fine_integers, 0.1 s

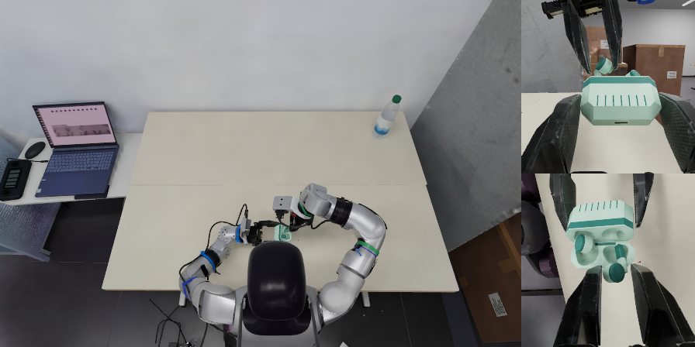R 242 -57 168, -17 30 -94, 96 -15 -22, 18. L 231 -14 138, -7 -95 31, -100 8 0, 53. Camera -98 26 1049, 52 1 -85, 0 -100 -2
24222,-5685,16802,-21468,-17913,-898,1825,23117,-1370,13835,9309,-10003,12735,5348

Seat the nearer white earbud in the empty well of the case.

24246,-5590,16874,-21397,-17948,-948,384,23120,-1369,13835,9310,-10001,12736,3826
